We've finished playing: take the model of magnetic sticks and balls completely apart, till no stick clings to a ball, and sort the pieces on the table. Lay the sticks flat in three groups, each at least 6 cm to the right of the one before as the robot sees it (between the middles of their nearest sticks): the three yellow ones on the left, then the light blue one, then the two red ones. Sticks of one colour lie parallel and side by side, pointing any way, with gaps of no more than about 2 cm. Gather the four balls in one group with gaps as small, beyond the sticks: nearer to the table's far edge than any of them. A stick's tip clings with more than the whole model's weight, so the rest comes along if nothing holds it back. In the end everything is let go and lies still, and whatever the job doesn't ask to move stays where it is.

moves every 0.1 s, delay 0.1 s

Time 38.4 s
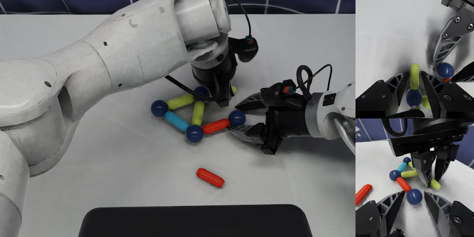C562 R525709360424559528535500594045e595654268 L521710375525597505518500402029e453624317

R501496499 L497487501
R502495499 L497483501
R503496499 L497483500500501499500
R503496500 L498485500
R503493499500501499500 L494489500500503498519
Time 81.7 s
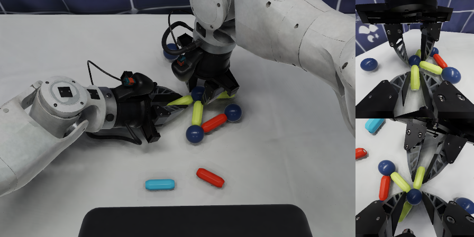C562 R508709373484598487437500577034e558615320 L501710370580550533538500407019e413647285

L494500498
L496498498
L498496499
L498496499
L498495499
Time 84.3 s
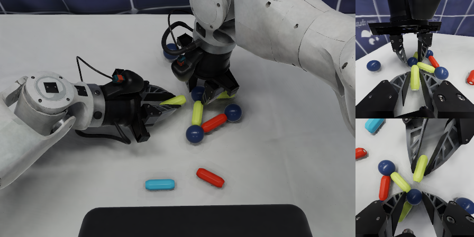C562 R508709373484598487437500577034e558615320 L497703367582550529534499406019e408644283

L497485498501503500490
L495489496501504499490
L491493493501504499490
L489496492501503500490
L490496491500503500490
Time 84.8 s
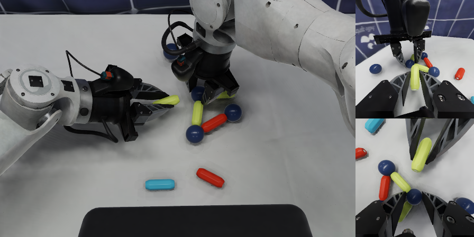C562 R508709373484598487437500577034e558615320 L493699363584549524527500404019e404641281

L491497489500503500490
L490496490501503500490
L490496489500503499490
L494498494
L494500494500502500490
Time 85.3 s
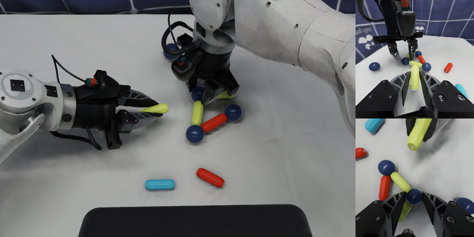C562 R508709373484598487437500577034e558615320 L489697359585548520523500403019e401638279

L493499491501503500490
L490500490501503500490
L490500489500504500490
L489500490500503500490
L489500490500503500490
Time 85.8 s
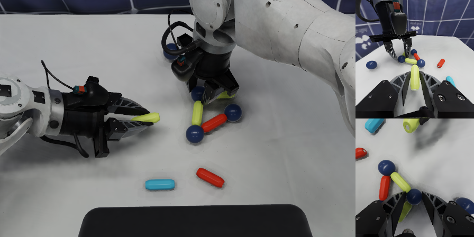C562 R508709373484598487437500577034e558615320 L484697354586548515518500402019e398636277

L490500489500503499490
L495499494e499502494
L494501493500502500490
L493500491500503500490
L490501490500503500490
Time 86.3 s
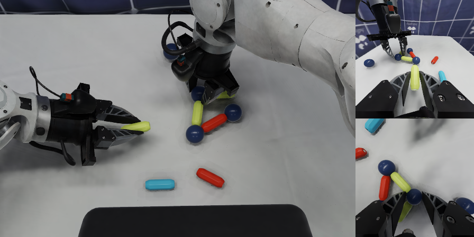C562 R508709373484598487437500577034e558615320 L481697349587548511513500401019e396635274

L489501490500503500490
L490501489500503500490
L490501490501503499490
L490501489500504499490
L492502494
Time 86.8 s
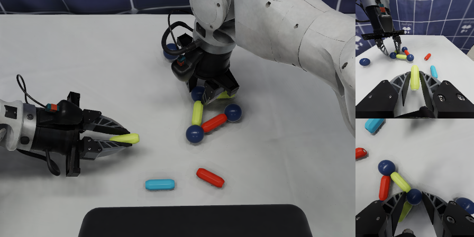C562 R508709373484598487437500577034e558615320 L476697343588547505506500400019e394633272

L493504496500501500490
L492506493501502500490
L490509491500503500490
L490510490
L490510491500502500490
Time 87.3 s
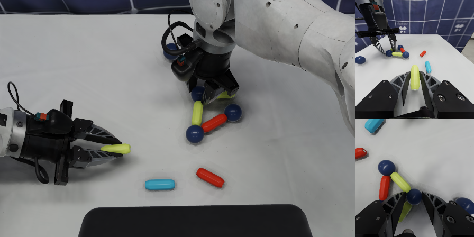C562 R508709373484598487437500577034e558615320 L472700339589546502502500400019e394633270

L490510490500503500490
L492507493
L496510497
L498514499
L500517499
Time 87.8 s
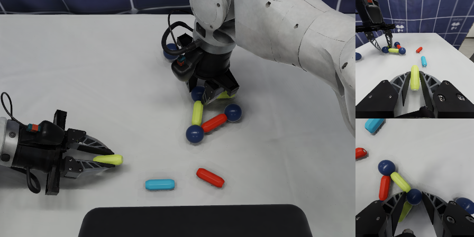C562 R508709373484598487437500577034e558615320 L469704337589546500500501400019e394634270

L500517499
L500513499
L500511499
L500511499
R501501499500500500514 L500508499499501500514
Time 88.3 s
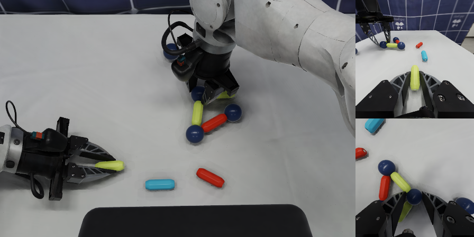C562 R508709373484598487437500577034e558616320 L469710336589546500500500400019e396636271

R501501499500500500511 L500504499499501500507
R501500500499500500508
R500498501 L500499502
R498494501 L497494502
R498490500 L494490501
